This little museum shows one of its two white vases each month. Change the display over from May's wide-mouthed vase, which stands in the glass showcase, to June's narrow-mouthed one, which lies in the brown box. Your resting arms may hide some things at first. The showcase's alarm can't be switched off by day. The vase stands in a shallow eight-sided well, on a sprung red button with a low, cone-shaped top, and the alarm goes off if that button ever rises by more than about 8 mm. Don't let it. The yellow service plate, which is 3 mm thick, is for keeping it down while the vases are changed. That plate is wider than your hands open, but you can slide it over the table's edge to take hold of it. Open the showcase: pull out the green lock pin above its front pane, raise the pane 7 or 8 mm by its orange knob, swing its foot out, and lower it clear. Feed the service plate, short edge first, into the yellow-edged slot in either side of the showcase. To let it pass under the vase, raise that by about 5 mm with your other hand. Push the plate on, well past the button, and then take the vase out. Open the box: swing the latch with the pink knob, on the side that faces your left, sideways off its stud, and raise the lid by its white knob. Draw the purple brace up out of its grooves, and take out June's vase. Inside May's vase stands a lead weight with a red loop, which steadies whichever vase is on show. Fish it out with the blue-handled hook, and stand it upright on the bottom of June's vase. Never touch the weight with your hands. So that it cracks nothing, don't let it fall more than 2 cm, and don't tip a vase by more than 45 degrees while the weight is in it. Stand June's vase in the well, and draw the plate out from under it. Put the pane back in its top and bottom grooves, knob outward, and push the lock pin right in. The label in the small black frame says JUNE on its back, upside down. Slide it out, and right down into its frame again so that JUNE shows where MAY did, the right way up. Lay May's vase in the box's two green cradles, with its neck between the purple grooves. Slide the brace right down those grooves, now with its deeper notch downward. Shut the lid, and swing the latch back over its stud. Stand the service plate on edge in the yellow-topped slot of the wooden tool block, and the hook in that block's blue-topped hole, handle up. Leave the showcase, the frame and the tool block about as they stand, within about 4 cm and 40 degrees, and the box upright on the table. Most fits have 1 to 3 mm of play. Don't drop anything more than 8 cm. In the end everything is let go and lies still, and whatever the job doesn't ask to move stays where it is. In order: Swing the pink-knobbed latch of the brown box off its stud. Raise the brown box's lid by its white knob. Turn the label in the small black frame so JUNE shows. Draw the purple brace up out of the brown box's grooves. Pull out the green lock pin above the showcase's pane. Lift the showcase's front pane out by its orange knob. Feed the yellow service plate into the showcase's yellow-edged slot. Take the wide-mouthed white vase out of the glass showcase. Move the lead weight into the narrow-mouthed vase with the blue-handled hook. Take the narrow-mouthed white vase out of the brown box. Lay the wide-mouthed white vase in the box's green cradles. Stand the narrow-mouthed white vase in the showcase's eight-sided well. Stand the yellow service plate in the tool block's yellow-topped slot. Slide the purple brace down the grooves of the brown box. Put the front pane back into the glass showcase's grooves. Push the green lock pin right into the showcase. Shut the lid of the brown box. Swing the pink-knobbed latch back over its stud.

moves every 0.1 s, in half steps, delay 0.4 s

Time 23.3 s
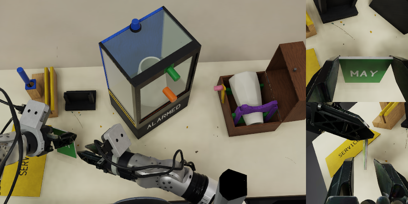C563 R460707317414533539551545573024e541693287 L453702332548572550587469461059e423672271

R485516515500502498500 Le494488496
R493512512 Le494488496
R498508506
R500504504502502500476 L504500500
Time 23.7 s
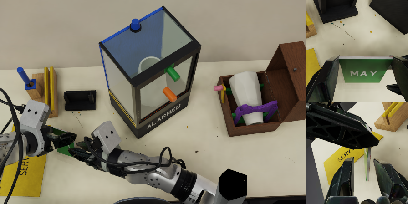C563 R455709320414533539551546573024e535692288 L453702332548572550587469461059e423672271

R500502502502500500476
R502502502502500498489
hold
hold
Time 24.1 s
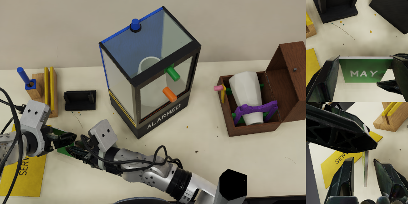C563 R454710321414534539551546572018e533692289 L453703332548572550587469461059e423671271

hold
hold
hold
hold
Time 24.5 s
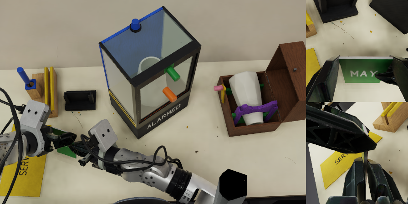C563 R454710321415533540552546572004e533692289 L453703332548572550587469461059e423670271

hold
L500500500502500500520
L500500500500500502520
L500500500500500502516
hold
L500504496
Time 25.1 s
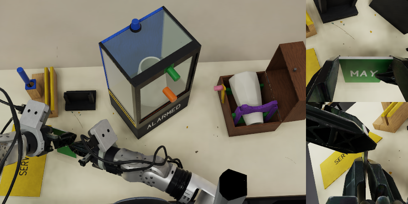C563 R454710321415533540552545573004e533692289 L453702332548572550587469461060e423670271

L502504496
L500502498
hold
hold
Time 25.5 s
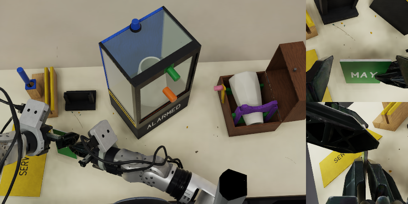C563 R454711321415534539552545573004e533692289 L453702332548572551587469461077e423670271

L496496498
L494492496
L492488492
L493486490
L493486490
L494490494
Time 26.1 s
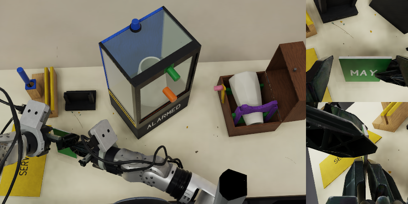C563 R454710321415534540552545573004e533692289 L453702332548572550587470461077e423670271

R498500500539486484497 L498494496
R500500500580474467497
R500502498609464454497
R498504494613460452497
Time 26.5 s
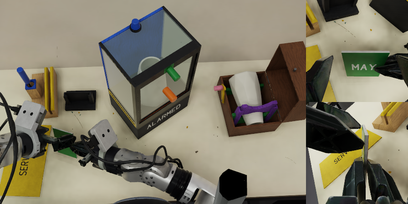C563 R454710321415534540552545573004e533692289 L451700330548572550587470461077e422669269

R498506494615458451497
R500506496615460451497e504468526 Le496488496
R502508498615462449497e503468522 Le496488496
R506506504617464451497
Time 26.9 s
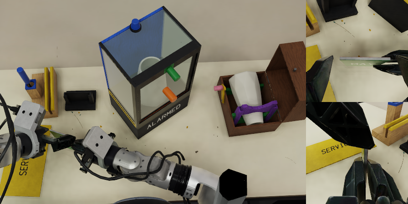C563 R455711325415531542543498590004e535688293 L451700330548572550587469461077e422668269

R506506506619462449497 L504502502
R506506506617462451497
R507506510617464451497
R509506513617466453497
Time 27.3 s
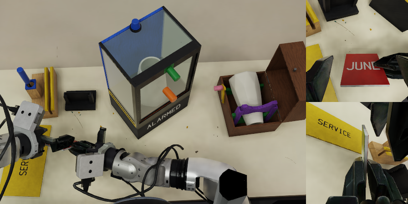C563 R456709328412528539510431572004e536681299 L451699330548572550587470461077e421667269

R509502515619466453497
R507500514619466453497
R507500514580478471497
R507500514539492486497e500498500
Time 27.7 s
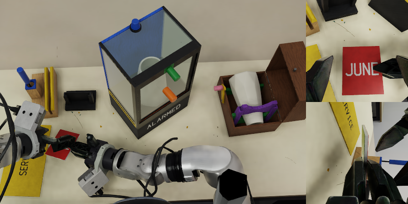C563 R455705329410527535474404508004e533672304 L451700330548572550587469461077e421667269

R507498518512502499497e508508498
R505492520508504500497
R505488524508506500497
R505490522506506500497
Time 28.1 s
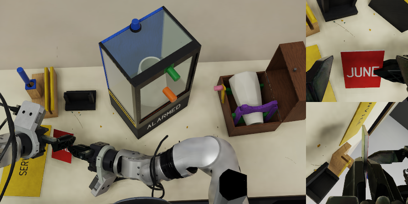C563 R453702328410529532458424450004e530666306 L451700330548572550587469461077e421667269

R503492520506506502497
R501494512
R502496506
hold
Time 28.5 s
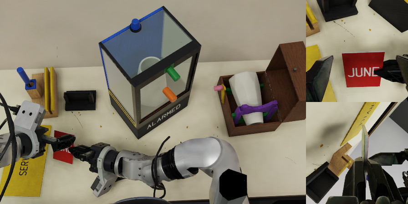C563 R454703328410529532458425448004e530667306 L451700330548572550587469461077e421667269

hold
hold
L506508508
L511516517
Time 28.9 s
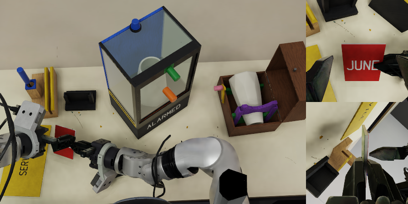C563 R454701330410527535457427447004e530667306 L451699330548572550587469461077e421667269

L515524521
L513530521
L507522512
L502512506
L500504502500502500460
L500502502500502500460
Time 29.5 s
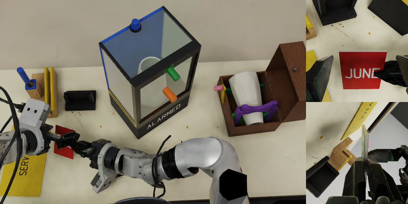C563 R454701330410527535457426448004e530667306 L454702333549571550586469461077e422669271

L502502500502502500460
L500502500502500500460
L500500500502500500460
L500500500500500500460
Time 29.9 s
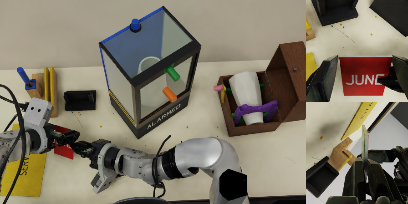C563 R454701330410527535457426448004e530667306 L454704334549572550587469461062e423670272

R500498500500498500527
R498498500500498500527
R500500500500500500519
hold
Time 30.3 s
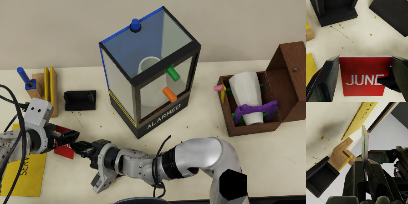C563 R454701330411528535457426448004e530667306 L454704334549571550586469460059e423670272

hold
hold
hold
hold
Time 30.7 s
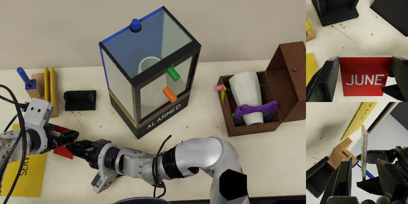C563 R454701330410527534457426447029e531667306 L454704334548572550587469461059e423670272

hold
R527496492496502498500
R555490483494504498500
R568486472494504498500
R568496474486512497500 L499492514512492503490
R567508484478520495500 L496484526524484503490
R570510494473528490500 L502472534534478504490
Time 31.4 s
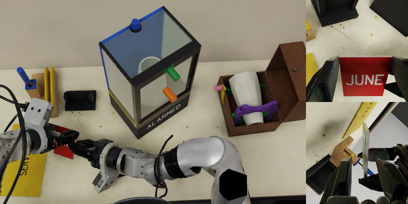C563 R457701330411528536456426449029e533666306 L454704334549571550587469461059e423670272

R572510496471530488500 L500464540538476504490
R570502498471532486500 L504464536540478504490
R568496498473532488500 L502466534540478504490
R566492498473532486500 L504466532542478506490
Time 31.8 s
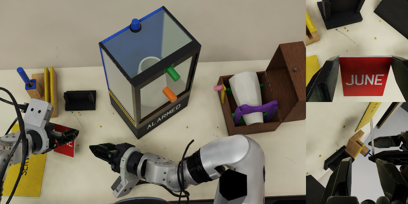C563 R471701329416534542449424460029e544663305 L453704336544569558589474464059e424672271

R568488502475534487500 L502464534542478506490
R566484502475534485500 L502464532542478506490
R566484502475534485500 L502466532542478506490
R564482504475534485500e533476480 L506470532540480508490
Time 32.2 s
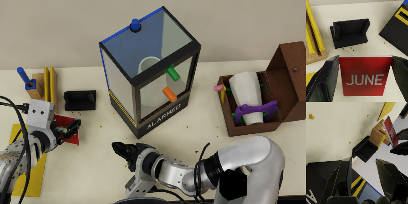C563 R485701330430548552437424485029e551659304 L454700342533555576594482472059e425678268

R566482504477534485500e531478478 L508472535538482508490
R564476506479534485500 L508472539537482510490
R566476506477534485500 L507468545540480508490
R568476510477534485500 L507470550537480510490
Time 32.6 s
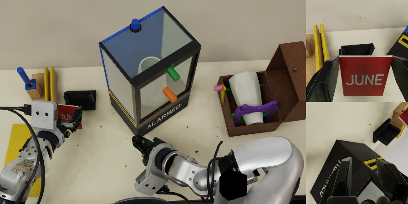C563 R498699331447562558429430510029e557654301 L455695348521536591598490482059e429685267

R568478510477536485500 L507470556537480510490
R567480512479536485500 L505490544529484510490
R571480516479538485500 L504510532520490507490
R573478518479540485500 L507512514512496507490
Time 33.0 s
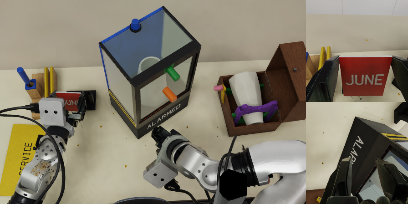C563 R511694333467573560428440534029e562649298 L455690356508516598600496492059e434690269

R573478518479538485500 L510500507506500504490
R575482518479538485500 L514494503504504504490
R577484520479540485500 L514494501
R579486523479540487500 L514494501
